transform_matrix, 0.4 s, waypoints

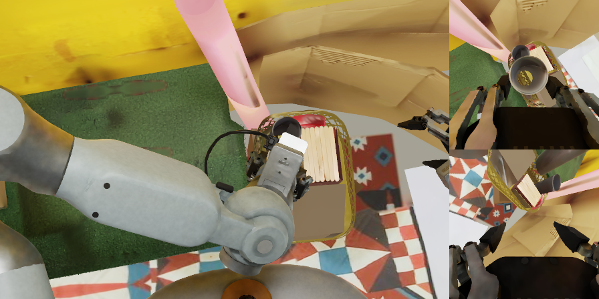R 355 -310 131, 29 49 -82, 65 52 55, 91. L 347 -84 126, 42 -25 -87, -51 -86 0, 59. Camera 165 37 1111, 21 -2 -98, -10 -100 0
right matrix: -0.699 0.652 0.294 0.355 0.695 0.523 0.492 -0.310 0.167 0.549 -0.819 0.131; gripper: 0.091
left matrix: 0.750 -0.508 0.424 0.347 -0.443 -0.861 -0.249 -0.084 0.492 -0.001 -0.871 0.126; gripper: 0.059

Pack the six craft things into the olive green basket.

right matrix: -0.699 0.652 0.295 0.355 0.696 0.523 0.492 -0.309 0.166 0.549 -0.819 0.131; gripper: 0.092
left matrix: 0.744 -0.513 0.429 0.351 -0.444 -0.858 -0.258 -0.093 0.500 0.001 -0.866 0.086; gripper: 0.046
